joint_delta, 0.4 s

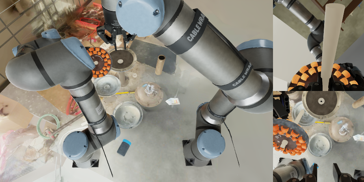R joints -15 -92 -53 -123 86 64, 262 91 553, 7 1 -100, 18 -98 1, 30. L joints -58 -106 -102 -178 62 62, 314 196 409, -42 -82 40, 72 -4 69, 13. Camera -181 44 973, 52 -2 -85, -1 -100 1

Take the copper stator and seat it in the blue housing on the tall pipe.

R500500500500500500499 L460555304404348311488
